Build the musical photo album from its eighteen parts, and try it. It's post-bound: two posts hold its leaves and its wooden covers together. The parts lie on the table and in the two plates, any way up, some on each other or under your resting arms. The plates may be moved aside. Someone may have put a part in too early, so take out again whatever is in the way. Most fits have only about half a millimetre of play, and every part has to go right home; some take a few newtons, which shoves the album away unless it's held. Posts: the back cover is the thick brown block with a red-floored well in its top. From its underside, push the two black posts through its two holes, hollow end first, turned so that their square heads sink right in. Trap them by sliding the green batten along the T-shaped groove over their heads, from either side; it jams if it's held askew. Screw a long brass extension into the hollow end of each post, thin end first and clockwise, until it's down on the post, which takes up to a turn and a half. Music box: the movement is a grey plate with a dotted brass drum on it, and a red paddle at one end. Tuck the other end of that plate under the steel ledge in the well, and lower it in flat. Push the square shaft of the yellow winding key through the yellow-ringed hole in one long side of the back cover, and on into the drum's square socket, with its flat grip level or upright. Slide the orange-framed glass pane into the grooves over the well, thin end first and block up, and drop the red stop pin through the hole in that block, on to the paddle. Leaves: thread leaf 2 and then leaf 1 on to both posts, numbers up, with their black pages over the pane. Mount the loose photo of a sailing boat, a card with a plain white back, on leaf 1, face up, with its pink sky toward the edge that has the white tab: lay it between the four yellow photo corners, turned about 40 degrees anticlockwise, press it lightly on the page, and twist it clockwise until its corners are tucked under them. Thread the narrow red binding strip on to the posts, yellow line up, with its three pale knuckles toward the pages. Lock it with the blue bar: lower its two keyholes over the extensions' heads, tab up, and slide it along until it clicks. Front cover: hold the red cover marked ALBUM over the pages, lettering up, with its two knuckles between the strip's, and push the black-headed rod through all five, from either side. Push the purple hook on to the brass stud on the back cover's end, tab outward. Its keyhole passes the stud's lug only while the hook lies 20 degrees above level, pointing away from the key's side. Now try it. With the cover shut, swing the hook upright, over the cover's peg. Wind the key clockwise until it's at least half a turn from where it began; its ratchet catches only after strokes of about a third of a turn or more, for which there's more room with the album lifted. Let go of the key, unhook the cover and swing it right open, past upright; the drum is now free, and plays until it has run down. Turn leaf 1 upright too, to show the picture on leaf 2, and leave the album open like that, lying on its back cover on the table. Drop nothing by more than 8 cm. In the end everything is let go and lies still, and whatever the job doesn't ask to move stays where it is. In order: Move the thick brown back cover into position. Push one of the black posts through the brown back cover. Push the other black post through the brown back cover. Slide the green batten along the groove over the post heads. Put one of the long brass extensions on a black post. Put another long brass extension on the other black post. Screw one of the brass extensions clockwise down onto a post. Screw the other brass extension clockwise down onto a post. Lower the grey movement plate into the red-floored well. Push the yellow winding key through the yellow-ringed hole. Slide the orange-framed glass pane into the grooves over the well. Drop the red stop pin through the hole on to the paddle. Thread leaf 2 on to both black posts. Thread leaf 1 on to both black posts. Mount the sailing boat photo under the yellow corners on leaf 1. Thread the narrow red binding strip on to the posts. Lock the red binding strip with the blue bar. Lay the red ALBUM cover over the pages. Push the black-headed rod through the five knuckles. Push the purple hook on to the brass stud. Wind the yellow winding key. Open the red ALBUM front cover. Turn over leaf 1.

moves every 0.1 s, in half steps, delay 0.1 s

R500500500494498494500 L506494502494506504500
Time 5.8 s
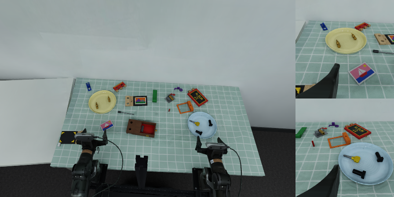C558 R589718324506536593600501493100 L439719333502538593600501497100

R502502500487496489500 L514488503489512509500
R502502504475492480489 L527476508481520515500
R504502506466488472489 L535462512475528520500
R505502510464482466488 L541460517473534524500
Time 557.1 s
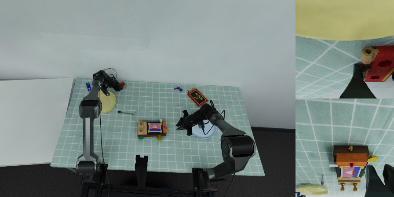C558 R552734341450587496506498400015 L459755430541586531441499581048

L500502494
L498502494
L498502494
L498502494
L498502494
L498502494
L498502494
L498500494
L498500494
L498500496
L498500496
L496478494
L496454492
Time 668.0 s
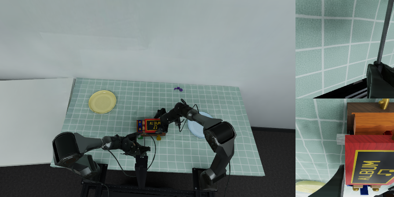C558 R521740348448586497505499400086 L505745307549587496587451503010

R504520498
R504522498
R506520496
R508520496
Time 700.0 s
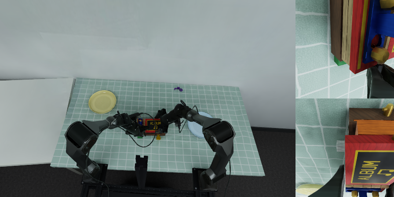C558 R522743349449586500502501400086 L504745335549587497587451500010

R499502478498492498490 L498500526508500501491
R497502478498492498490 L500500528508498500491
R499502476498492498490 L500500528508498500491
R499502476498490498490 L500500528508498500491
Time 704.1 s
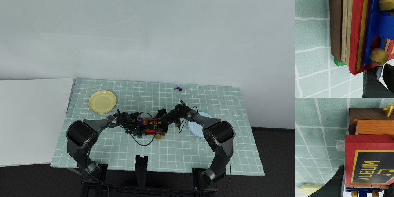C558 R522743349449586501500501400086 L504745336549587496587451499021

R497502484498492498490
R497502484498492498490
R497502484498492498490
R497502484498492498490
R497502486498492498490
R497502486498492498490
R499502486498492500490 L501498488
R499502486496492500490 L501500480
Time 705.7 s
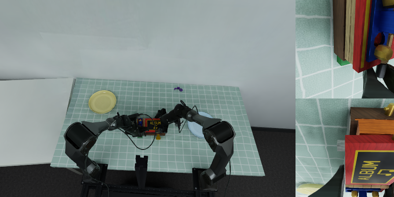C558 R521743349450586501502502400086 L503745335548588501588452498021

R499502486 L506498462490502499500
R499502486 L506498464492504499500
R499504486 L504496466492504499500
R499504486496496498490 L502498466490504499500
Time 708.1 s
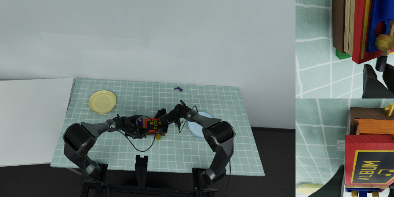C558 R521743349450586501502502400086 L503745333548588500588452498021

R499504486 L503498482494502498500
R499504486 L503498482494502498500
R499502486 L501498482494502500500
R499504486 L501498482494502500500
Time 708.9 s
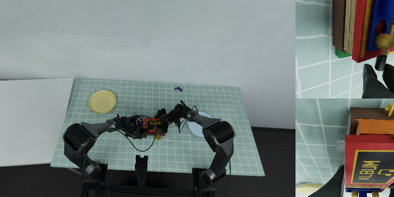C558 R521743349450586501503502400086 L503745332549587500587451501021

R499504488 L501500484
R499504488 L501500484
R499502488 L501500484
R499502488 L501500484
R499502488 L501500484
R499502490 L501500486
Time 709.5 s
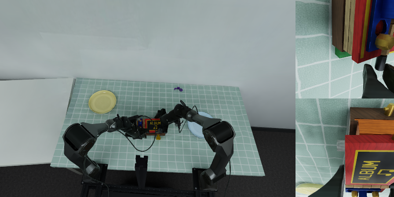C558 R521743349450586501503503400086 L503745332549587499587451500021

R499504490 L499500488
R499502490 L499500490
R501502490 L499500490
R501504490 L499500490
R501504490 L499500488
R501502490 L499500488
R501504490 L499500490
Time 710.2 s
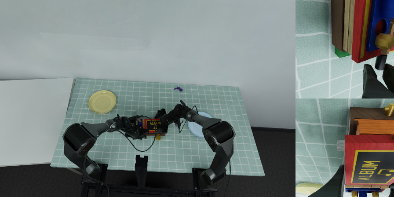C558 R521743349450586500504503400086 L503745331549587498587451500021

R501504490 L499500490
R501504490 L501500490
R501502490 L501500492
R501502490 L500500492
R501504490 L500500492
R501502490 L500500492
R501502490 L500498492
R501502490 L500498492
R501504490 L500500492
R501504490 L500500492
R501504490 L500500492
R500502492 L500500492
R500502492 L500500492
R501504490 L500500492
R501504490 L500500494
R501504490 L500500496
R501502490
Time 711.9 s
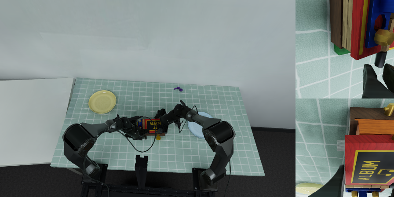C558 R521743349450586500504503400086 L504745330549587497587451499021

R501502490
R501502492
R501502492
R501504490
R501504490
R501504490
R501502490
R501502492
R501502492
R501504490
R501504490
R501504490
R501502492
R501502492
R501504490
R501504490
R501504490
R501502490
R501502492
R500502492 L500500494
R501502492496502500490 L499502488
R500502492 L499502484
R500502494498506500490 L499502490502498500479
R500500494498506500490 L500500498502498498479
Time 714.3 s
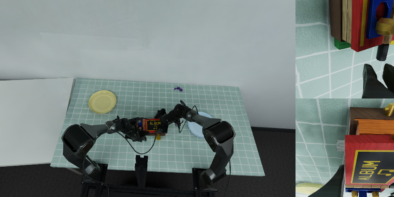C558 R521743349450586500504503400086 L503745327548588495588452497008

R500500496500508500490 L500500504502496498493
R498498498500508500490 L500500506
R498498498500508502490 L500500508
R498498500500506502490 L500500508
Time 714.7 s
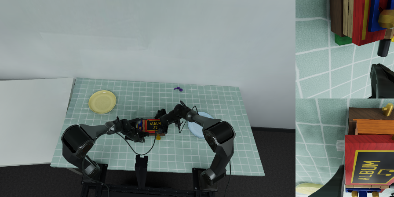C558 R521743349450586501503503400086 L503745326548587495587452498000

L502500508
L502500508
R498498500 L500500508
R498498500 L500500508
L500500508
R498498500 L500500508
L502500508
L500500506
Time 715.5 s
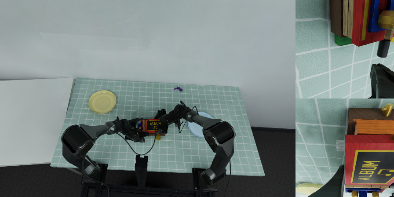C558 R521743349450586501503503400086 L503745327549587496587451498000

L500500504
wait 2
R498498500
hold
L499500508
R498498498 L499500512
R498498498 L499500514
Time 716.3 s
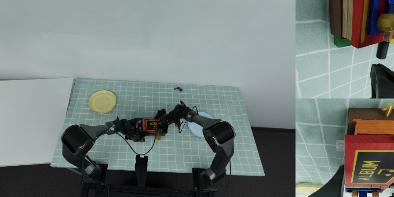C558 R521743349450586501503503400086 L503745327549587497587451498000

R498498496 L499500516
R498498496 L501500516
R498498494 L503500516
R498498494 L503500516
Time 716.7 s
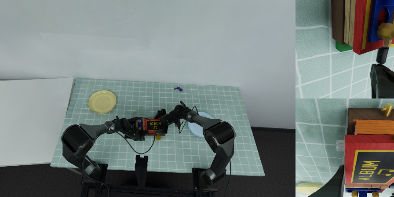C558 R521743349450586502503503400086 L503745329549587498587451499000

R498498492 L503500514
R498498492 L503500516
R498498492 L503500518
R497498490 L503500520
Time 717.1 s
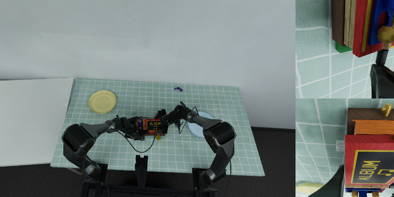C558 R521743348450586502503504400086 L503745329549587496587451499000

R497498490 L501500522
R497498490 L501500522
R497498490 L501498524
R497500490 L501498524
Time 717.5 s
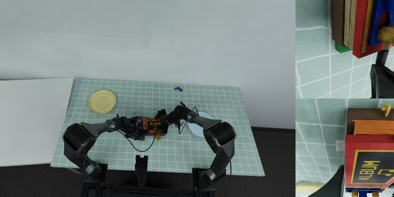C558 R521743348450586503502504400086 L503745329549587494587451499000

R497500490 L501498524
R497498490 L501498524
R497498490 L501498524
R497500490 L501498524
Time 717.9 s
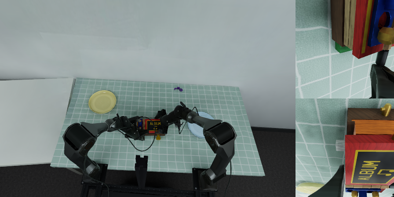C558 R521743348450586503502504400086 L503745329549587493587451499000

R497500490 L501498522
R497498490 L501498522506496500500
R497500490 L501498522506496500500
R497498490 L501498522506496500500
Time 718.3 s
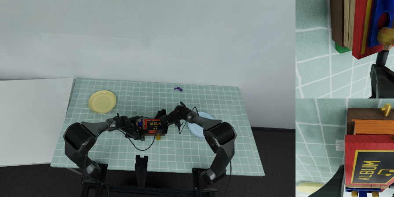C558 R521743348450586503502505400086 L503745329549587492587451498000

R497500490 L501498522506496500500
R497500490 L501498522506494500500
R497498490 L501498522506494500500
R497498490 L501498522506494500500
R497500490 L501498522506494500500
R497500490 L501498522506494500500
R497498488 L501498524506494500500
R497500486 L502498528506494500500
R497500486 L502500530506494500500
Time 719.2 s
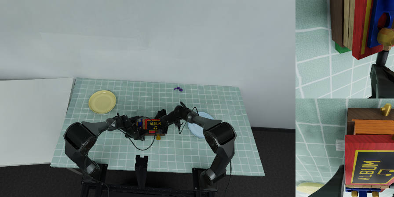C558 R521743348450586503502505400086 L503745329548587491587451498000

R497500484 L504500534508494500500
R497500484 L504500536508494500500
R497500486 L504500538510492499500
R497500484 L502498540512492499500
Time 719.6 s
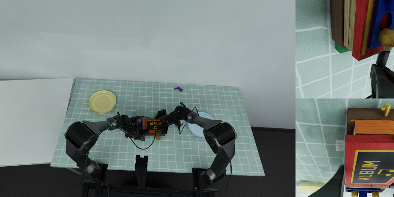C558 R521743348450586504501505400086 L503746329548587489587451498000

R497500484 L502496540512492499500
R497500484 L502496540512492499500
R497500484 L502496540512492499500
R497500484 L502496540512490499500
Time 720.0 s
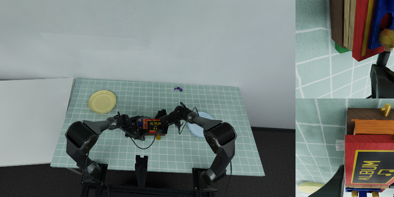C558 R521743348450586504501505400086 L503746329548587489588452498000

R497500484 L502496538512490499500
R497500484 L502496538512490499500
R497500484 L502496538512490499500
R497500484 L502496538512490499500
R497500484 L502496538512490499500
R497500484 L502496538512490497500
R497500484 L502496538512492497500
R497500484 L502496538512490499500
R497500484 L502496538512490499500
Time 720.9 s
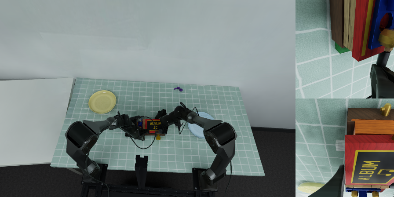C558 R521743348450586504501505400086 L503746329548587489588452497000

R497500484 L502496538512490499500
R497500488 L502496532512490497500
R498500492498502500490 L502496526512490497500
R498500492 L502496526512490499500
R498500494 L501496522512490499500
R498500496 L501494518512490497500
L501494516510490497500
R500502496500502500490 L501494514510492497500
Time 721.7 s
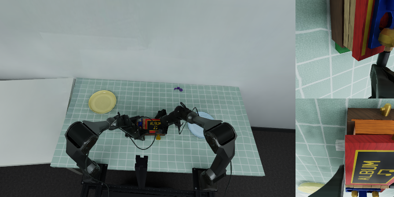C558 R521743348450586504501505400086 L503746330548587490588452497000

R500502494 L501494512508492498500
R500502496 L501494510508492498500
L501494510508492498500
L501494510506492498500
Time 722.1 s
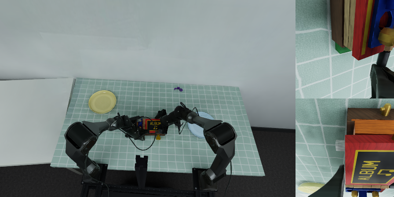C558 R521743348450586504501505400086 L503746330548587492588452498000

L501494510506494498500
L501494510506494498500
L501494510506494498500
L501494510506494498500
L501494510506494498500
L501494510506494498500
L501494510504494500500
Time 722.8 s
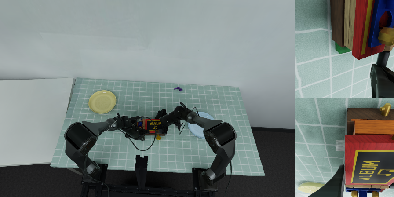C558 R521743348450586504500505400086 L503746330548587493588452498000

L500494508
L500496508
L500496508
L500496508
